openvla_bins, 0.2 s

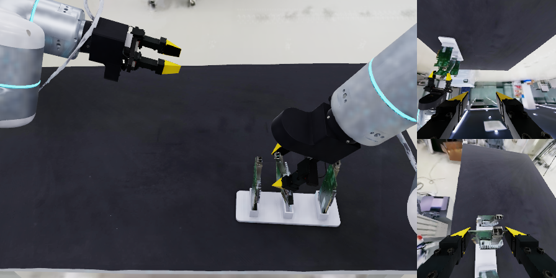R 136 56 647, -42 46 78, 9 -83 54, 63. L -71 -168 717, 94 20 27, -4 -74 67, 50. Camera 696, -3 -67 -74

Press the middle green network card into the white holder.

129 129 128 128 128 128 141 128 128 128 128 128 128 152
